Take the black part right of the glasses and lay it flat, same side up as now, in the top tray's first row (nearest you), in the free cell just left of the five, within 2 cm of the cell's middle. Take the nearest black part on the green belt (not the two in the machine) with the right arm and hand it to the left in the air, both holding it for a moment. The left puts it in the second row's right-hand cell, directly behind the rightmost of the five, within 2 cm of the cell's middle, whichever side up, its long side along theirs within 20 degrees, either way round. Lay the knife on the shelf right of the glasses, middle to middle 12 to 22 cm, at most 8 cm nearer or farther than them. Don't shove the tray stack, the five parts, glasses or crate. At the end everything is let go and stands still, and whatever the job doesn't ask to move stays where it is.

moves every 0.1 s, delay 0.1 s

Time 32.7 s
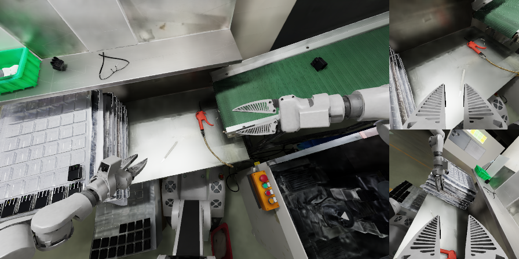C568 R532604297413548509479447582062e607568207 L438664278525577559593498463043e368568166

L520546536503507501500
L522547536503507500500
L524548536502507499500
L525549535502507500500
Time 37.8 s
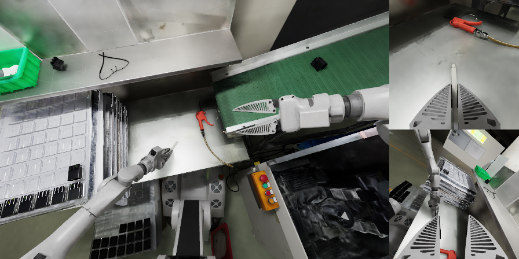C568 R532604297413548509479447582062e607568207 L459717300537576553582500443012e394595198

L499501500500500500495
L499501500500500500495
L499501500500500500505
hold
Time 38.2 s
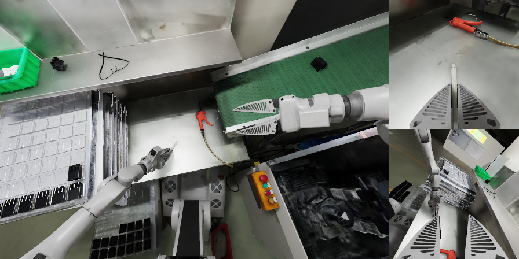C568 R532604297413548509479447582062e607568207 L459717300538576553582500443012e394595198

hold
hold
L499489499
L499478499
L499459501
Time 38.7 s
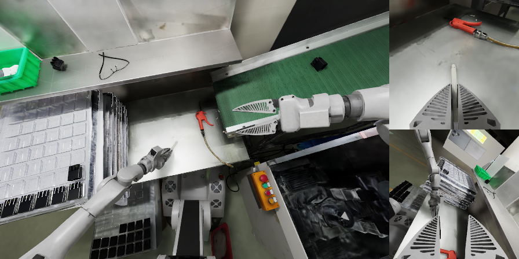C568 R532604297413548509479447582062e607568207 L458715300537576553582500442012e392594198

L499447500
L498438503500499500500
L498436504
L498435506499499501500
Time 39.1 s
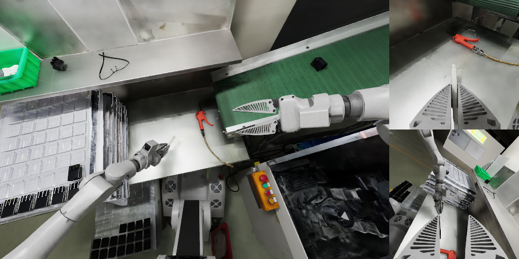C568 R532604297413548509479447582062e607568207 L458693302537576554583500444012e384588194

L498435507
L498433509500499500500
L498432511
L499433510500499500500
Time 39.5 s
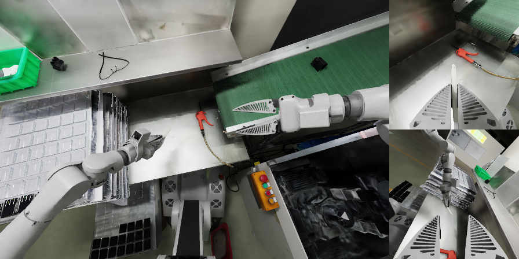C568 R532604297413548509479447582062e607568207 L456667306535576554584500446012e379582195

L499432512
L500432514501499500500
L500431517
L501432520500500500500e494464534
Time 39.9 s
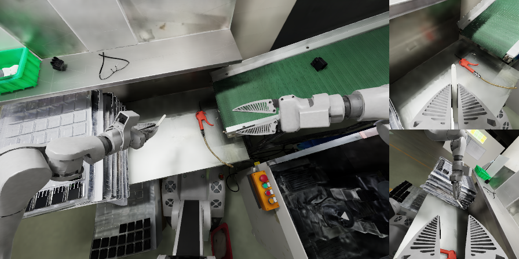C568 R532604297413548509479447582062e607568207 L455641310534577555585500448012e379577201

L496431527501499500500e489447537
L485430540502497501500
L486431547503496501500
L489440553503497500500
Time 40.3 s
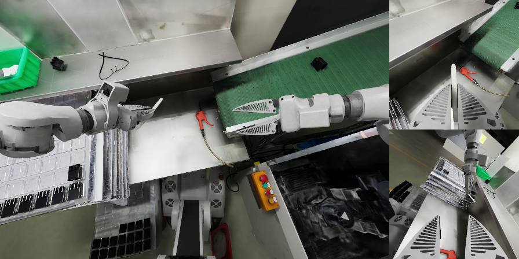C568 R532604297413548509479447582062e607568207 L454618319533578554586499449012e378562215

L489447559503498500500e510447536
L489461566e517451537
L490465573503498499500
L496475571502498498500
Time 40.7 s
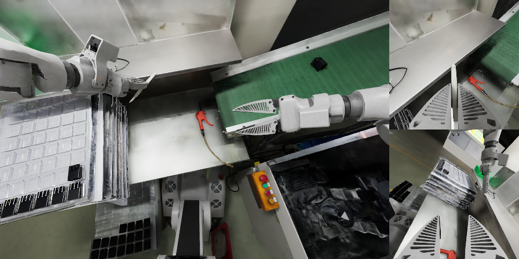C568 R532604297413548509479447582062e607568207 L450605341531578555587500451012e383544229

L499481568
L502493561
L505501554
L508507538
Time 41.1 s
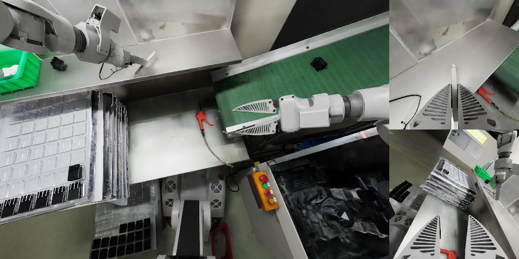C568 R532604297413548509479447582062e607568207 L447605366530578555588500452012e397532242

L509506527
L506503514
L504499505
L502497501
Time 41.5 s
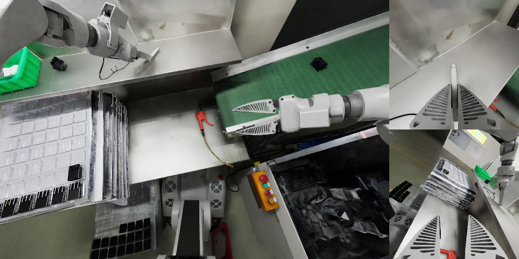C568 R532604297413548509479447582062e607568207 L449608374531577556588500452012e408528247

L502498501
L501498501
L501498501
L501499501
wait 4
L501502500500499500500
L501504500
L503507499
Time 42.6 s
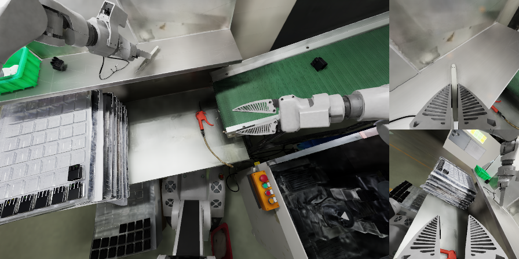C568 R532604297413548509479447582062e607568207 L449608376530576557588500453012e408528247

L504507498
L503505499
L502505499
L501504499
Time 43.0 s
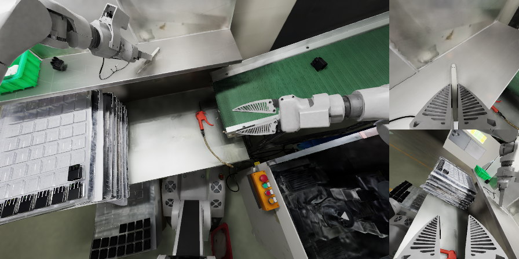C568 R532604297413548509479447582062e607568207 L450609375531576557588500453012e409529247

L501505499
L501504499
L501504498
L500505498
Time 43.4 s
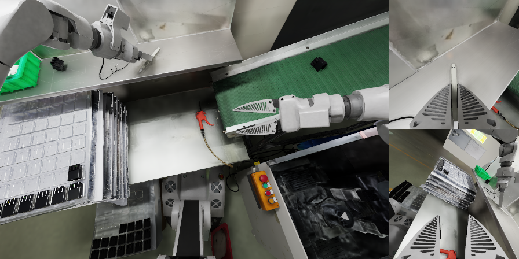C568 R532604297413548509479447582062e607568207 L450610376531576557588500453012e409529248

L501505499
L500504499
L500504499
L500504498
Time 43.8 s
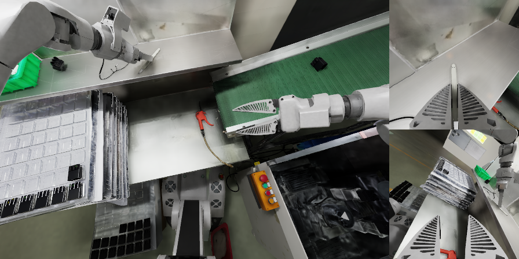C568 R532604297413548509479447582062e607568207 L450610376531576557588500453012e409530248

L500505498
L500500500
L500500500
hold
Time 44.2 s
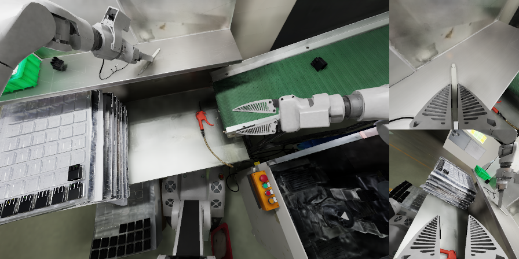C568 R532604297413548509479447582062e607568207 L450611376531576557588499453012e409530248

hold
L499500500501500500525
L499500500501500500525
L500501499500500500517
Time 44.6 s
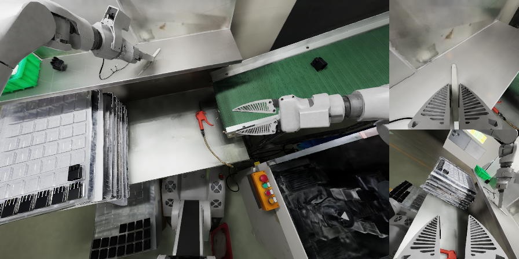C568 R532604297413548509479447582062e607568207 L450610376531576557588500453026e409529248

hold
L500490497
L498480494
L491466485
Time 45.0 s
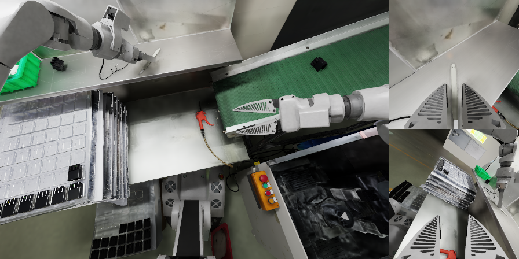C568 R532604297413548509479447582062e607568207 L450609375531576557588500452035e407529247

L486459477
L480460471
L478465469
L482476475
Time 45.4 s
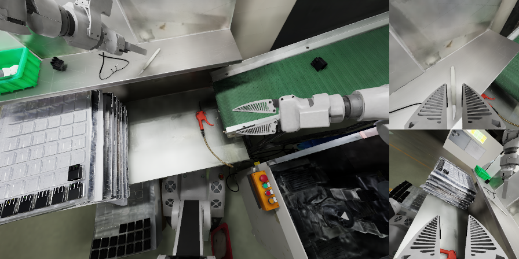C568 R532604297413548509479447582062e607568207 L446593366532576557588499452035e397526241

L486485481
L493494489e491492492
L496499496e496492496
L495495502
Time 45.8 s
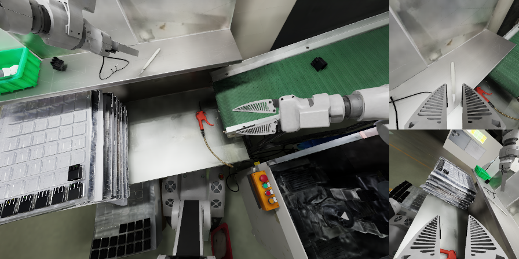C568 R532604297413548509479447582062e607568207 L442589359531577556588499452035e390525237

L498495502
hold
hold
hold
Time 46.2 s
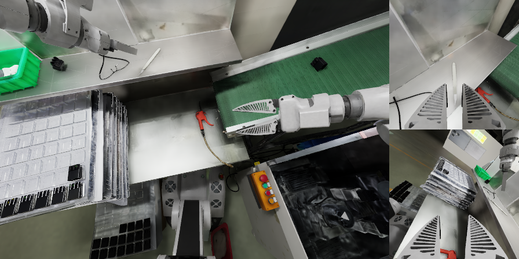C568 R532604297413548509479447582062e607568207 L441588360531576557588500453035e390524237

hold
hold
hold
hold
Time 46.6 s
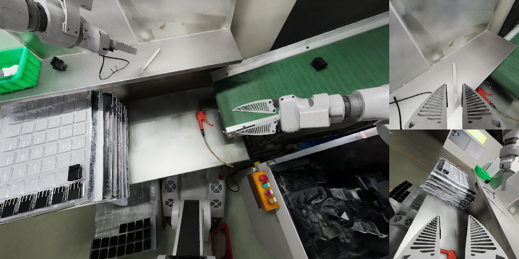C568 R532604297413548509479447582062e607568207 L441587360531576557588500453035e390524236

hold
hold
hold
hold
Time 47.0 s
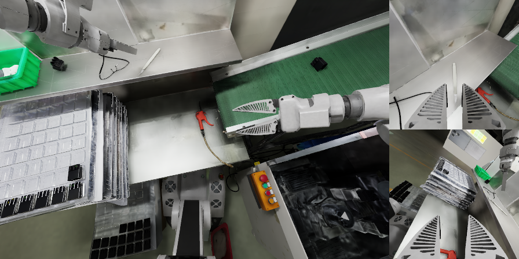C568 R532604297413548509479447582062e607568207 L441587360531576557588500453035e390524236

hold
hold
hold
hold
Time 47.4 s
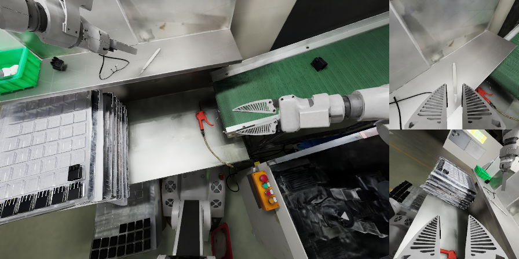C568 R532604297413548509479447582062e607568207 L441587360531576557588500453035e390524236

done
